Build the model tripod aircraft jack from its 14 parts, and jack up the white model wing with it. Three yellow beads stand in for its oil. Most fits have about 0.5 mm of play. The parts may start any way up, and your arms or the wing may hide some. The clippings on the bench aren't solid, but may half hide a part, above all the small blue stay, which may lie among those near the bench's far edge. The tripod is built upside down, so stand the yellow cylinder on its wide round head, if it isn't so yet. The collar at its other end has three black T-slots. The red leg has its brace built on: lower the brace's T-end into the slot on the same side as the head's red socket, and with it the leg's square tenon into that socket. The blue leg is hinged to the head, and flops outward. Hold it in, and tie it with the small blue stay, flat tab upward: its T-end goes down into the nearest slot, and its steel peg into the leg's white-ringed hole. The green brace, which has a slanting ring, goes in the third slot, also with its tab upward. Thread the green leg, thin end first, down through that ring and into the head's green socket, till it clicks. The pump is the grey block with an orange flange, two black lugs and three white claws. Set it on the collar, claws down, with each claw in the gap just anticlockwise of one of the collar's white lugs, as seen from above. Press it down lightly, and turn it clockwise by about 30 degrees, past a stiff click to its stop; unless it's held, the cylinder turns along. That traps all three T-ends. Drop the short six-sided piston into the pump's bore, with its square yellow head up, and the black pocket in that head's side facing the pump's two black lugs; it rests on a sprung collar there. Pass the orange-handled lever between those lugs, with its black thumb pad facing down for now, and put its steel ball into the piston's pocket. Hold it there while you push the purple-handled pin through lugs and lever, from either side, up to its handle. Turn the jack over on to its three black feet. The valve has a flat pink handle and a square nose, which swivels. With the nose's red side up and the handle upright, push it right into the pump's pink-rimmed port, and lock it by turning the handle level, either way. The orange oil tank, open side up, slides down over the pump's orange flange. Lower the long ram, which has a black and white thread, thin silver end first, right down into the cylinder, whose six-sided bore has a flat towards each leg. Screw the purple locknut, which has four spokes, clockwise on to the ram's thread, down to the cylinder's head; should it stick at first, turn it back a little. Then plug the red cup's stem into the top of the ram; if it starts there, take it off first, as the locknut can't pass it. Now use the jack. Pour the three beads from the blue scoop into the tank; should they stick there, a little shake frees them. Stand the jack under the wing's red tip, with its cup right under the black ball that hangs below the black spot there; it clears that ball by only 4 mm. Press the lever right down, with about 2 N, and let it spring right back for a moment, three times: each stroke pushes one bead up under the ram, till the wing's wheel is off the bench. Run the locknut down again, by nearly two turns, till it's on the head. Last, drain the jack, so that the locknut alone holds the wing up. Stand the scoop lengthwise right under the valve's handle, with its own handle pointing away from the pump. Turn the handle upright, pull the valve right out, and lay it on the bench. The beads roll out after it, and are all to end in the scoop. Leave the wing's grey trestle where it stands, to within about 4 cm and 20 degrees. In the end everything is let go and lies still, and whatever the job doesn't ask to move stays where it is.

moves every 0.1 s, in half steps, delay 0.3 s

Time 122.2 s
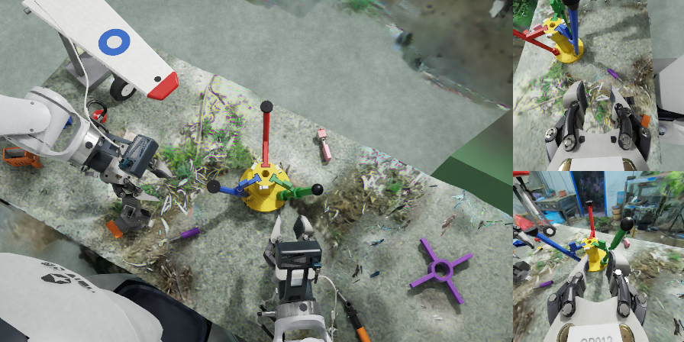C569 R514708308491510599599510508031e546665181 L458714320575559472462505408041e341644326

R434494517482472454500 L473498472514494551500
R433494520482472454500 L478500472513498550500e569520535
R445500522487478465500 L485508479508500539500e564524528
R457502526493484473500e481558538 L493512483505500528500
R477506516495494486500e483538522 L497510495503498515500
